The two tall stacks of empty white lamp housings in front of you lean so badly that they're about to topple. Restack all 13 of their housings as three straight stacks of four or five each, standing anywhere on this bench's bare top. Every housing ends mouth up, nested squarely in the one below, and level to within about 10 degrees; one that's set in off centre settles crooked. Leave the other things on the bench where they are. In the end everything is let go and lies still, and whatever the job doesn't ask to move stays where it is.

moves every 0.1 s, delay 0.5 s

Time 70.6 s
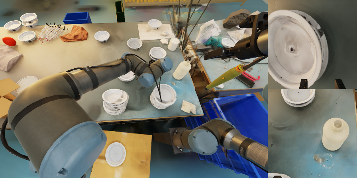C565 R599589333494587548600502509087 L507660347457586527559549436035

L466478422483518495500
L474486439487514496500
L484493461492509497500
L493498483496504498500
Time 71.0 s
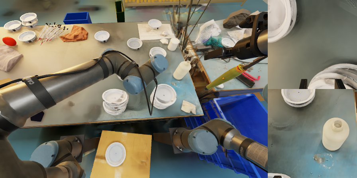C565 R599589333494587548600502509087 L491643312467594509537522410035

L498500496
hold
hold
hold
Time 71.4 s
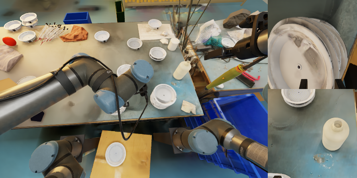C565 R599589333494587548600502509087 L483638292472596500523507403035

L497511500
L491533501500500501500
L488542500
L492528500
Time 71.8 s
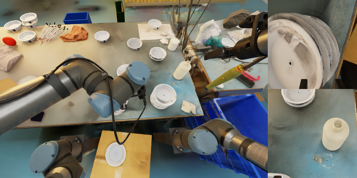C565 R599589333494587548600502509087 L482638291472596499522505403035

L498508500
hold
hold
hold
L500500501499500500465
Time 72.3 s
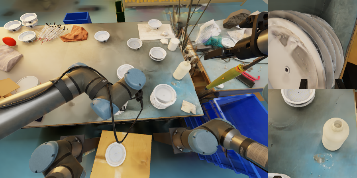C565 R599589333494587548600502509087 L479649291472596499522506403035

L500500500499500500465
L500500500499500500465
L500500500500500500481
L500500500500500500489
L500500500500500500489
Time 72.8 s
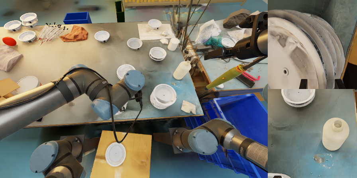C565 R599589333494587548600502509087 L479649292472596499522505403027

L501496503500500500489
L501492505
L502481512
L503474518
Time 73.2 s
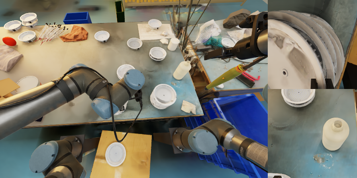C565 R599589333494587548600502509087 L479649292472596498522505403012

L504469522
L504469521
L502480513
L501491506
hold
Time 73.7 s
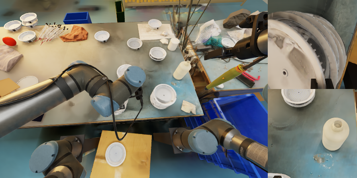C565 R599589333494587548600502509087 L480643295472596499522505403012

hold
L503503510502498501490
L511510535508495502490
L523520568516489503490
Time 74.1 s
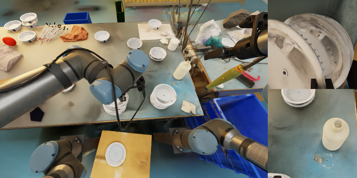C565 R599589333494587548600502509087 L481635300472596499522505403011

L532531594523485504490
L536540606527481503490
L536545606528481502490
L532546594527482501490
L525540574522485500490
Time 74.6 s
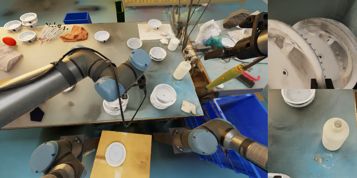C565 R599589333494587548600502509087 L485639311470595505527514405011

L516528546515490500490
L507512521507495500490
L502503505
hold
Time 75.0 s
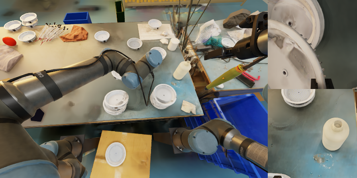C565 R599589333494587548600502509087 L499656352462587532549548427011

hold
hold
hold
L501514501
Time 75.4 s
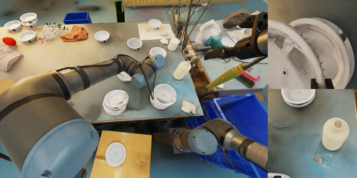C565 R599589333494587548600502509087 L502661361460584537554554435011

L500540501
L500551500
L499534499
L499511499
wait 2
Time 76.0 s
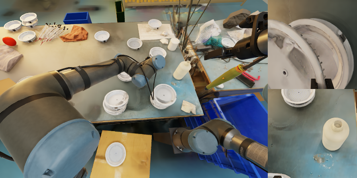C565 R599589333494587548600502509087 L502666361460584537554554435011

hold
hold
L500499500500500500524
L500499500500500500524
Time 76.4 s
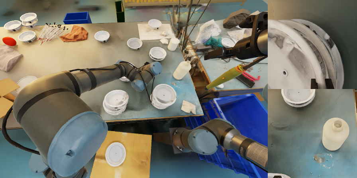C565 R599589333494587548600502509087 L502675361460584537553554435011

L500498500500500500524
L501498500500500500515
L503492497
L506487495
L515469487
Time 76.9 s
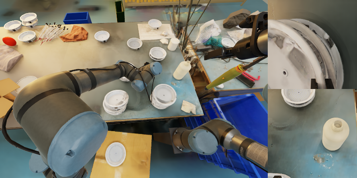C565 R599589333494587548600502509087 L502675361460584537553554435027

L523455481
L518463485
L508483494
hold
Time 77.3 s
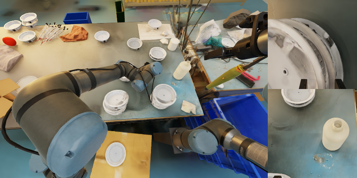C565 R599589333494587548600502509087 L503673360460584537553554435035

hold
L498496493499501499500
L493488471494503498500
L486477440488505497500
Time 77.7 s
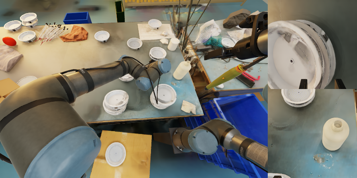C565 R599589333494587548600502509087 L508662355460584537553554435035

L478469411483506496500
L471468393480507495500
L466472385479507494500
L465478390481506494500
L469485408485505495500
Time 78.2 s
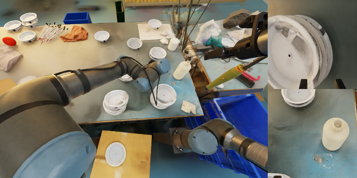C565 R599589333494587548600502509087 L506658345462587532552549430035

L479492440490503497500
L491497473495502499500
L498500493
hold
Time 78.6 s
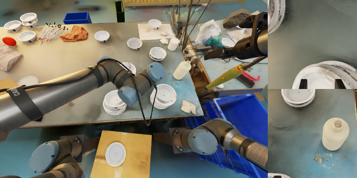C565 R599589333494587548600502509087 L492647302471595510548524416035

hold
hold
hold
L498512501
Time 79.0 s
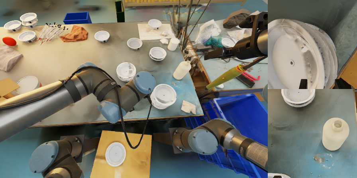C565 R599589333494587548600502509087 L488645291473596505546518413035

L492533502
L488542502499499500500
L491528501
L497509500
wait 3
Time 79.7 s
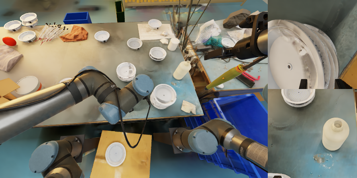C565 R599589333494587548600502509087 L486654291473596505546517413035

L500500500500500500465
L500500500500500500465
L500500500500500500465
L500499500500500500481
L500499501500500500488
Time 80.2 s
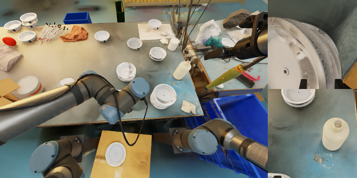C565 R599589333494587548600502509087 L485657291473596504547517413035

L500499501500500500488
L500495503500500500488
L500491505
L499480510
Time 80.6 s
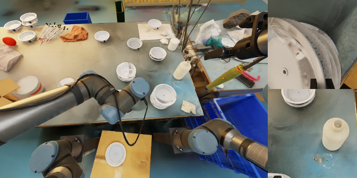C565 R599589333494587548600502509087 L485656291473596504547517413013

L499471514
L498464517
L499464517
L499477511
L500490505
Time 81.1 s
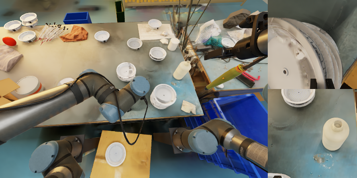C565 R599589333494587548600502509087 L485652293472596503547516413013

hold
hold
L504500515504499500490
L515505553511497502490
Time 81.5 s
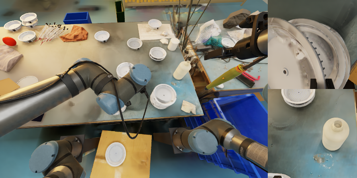C565 R599589333494587548600502509087 L485642298472596503547517413013

L529513601520493504490
L537523634526490506490
L537529638528489506490
L529531619525489505490
L518524579518492503490
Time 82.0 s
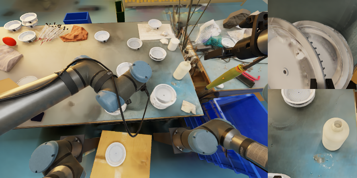C565 R599589333494587548600502509087 L488643310471595511549524416013

L507513536508496501490
L502504509
hold
hold
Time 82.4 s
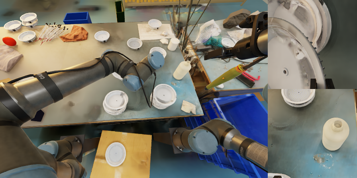C565 R599589333494587548600502509087 L501653355463585536556552436013

hold
hold
L501515500
L500540500
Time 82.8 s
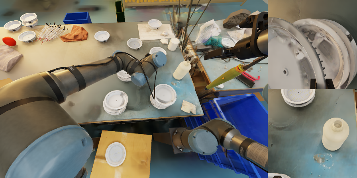C565 R599589333494587548600502509087 L502654361461583539557555439013

L500551499
L499534499
L500511500
hold
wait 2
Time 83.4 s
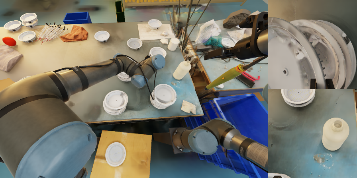C565 R599589333494587548600502509087 L502667361461583539557555439013

L500500500500500501523
L500500499500500501523
L500499499501500500523
L501499499500500500514
L504493497
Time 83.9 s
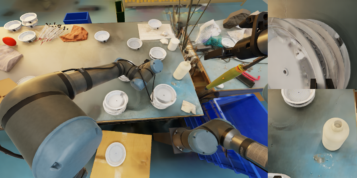C565 R599589333494587548600502509087 L502668361461583539557555439013

L506486494
L514470485
L521454479
L518463484
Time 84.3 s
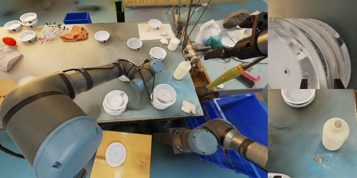C565 R599589333494587548600502509087 L502668361461583539557555439036

L507483494
hold
hold
L498497493500501499500
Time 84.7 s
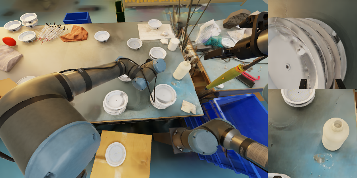C565 R599589333494587548600502509087 L506659356461583539557555439036

L494493472497505499500
L487488443493509499500
L480486415489514499500
L471488398486516499500
L464494389485518498500
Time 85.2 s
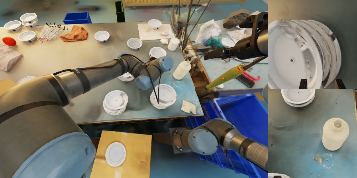C565 R599589333494587548600502509087 L508655353461584539556555438036

L460500390486517498500
L461507400488516498500
L467510420490513499500
L477509449493508499500
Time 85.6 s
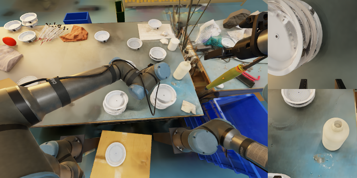C565 R599589333494587548600502509087 L499651323468589533545544422036

L489504477497503500500
L497501494
hold
hold
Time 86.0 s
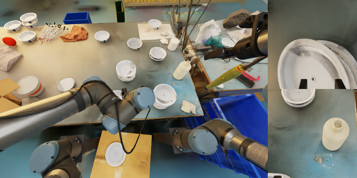C565 R599589333494587548600502509087 L486652291475594525531532411036

hold
L498512503
L492533508500500499500
L489542510
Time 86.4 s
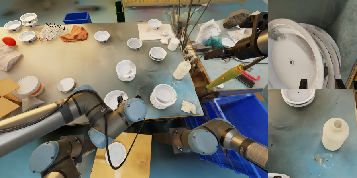C565 R599589333494587548600502509087 L483653286476594523529530409036

L492527506
L497508502
hold
hold
hold
